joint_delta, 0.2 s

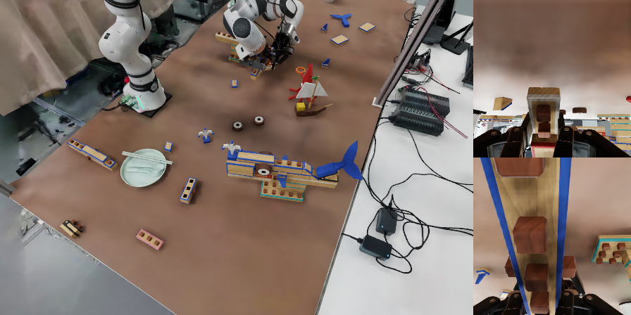R joints 10 15 31 -133 82 157 52, 420 -99 138, 5 68 -73, -100 1 -6, 33. L joints -47 39 1 -109 -113 137 -36, 422 -60 62, -1 -87 -50, 100 0 -1, 32. Camera 838 -1160 901, -28 50 -82, 88 48 -1

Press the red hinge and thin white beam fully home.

R501496504504502494502468 L498496499487479509514468
